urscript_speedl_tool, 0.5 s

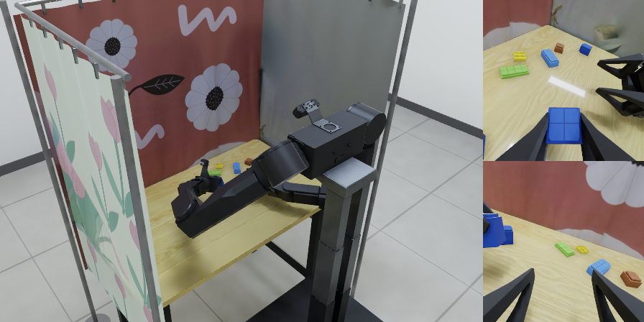R 14 1180 1615, -80 5 60, 57 -23 79, 62. L -105 1168 1559, 49 36 79, 87 -25 -43, 31. Camera 1269, 0 56 83, 100 0 0

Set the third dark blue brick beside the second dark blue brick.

speedl(in_tool([-0.032, 0.058, 0.015, -0.04, -0.48, 0.18]), a=5) # right
rq_move(92) # right
speedl(in_tool([-0.049, -0.075, -0.071, 0.50, -0.15, 0.00]), a=5) # left
rq_move(255) # left
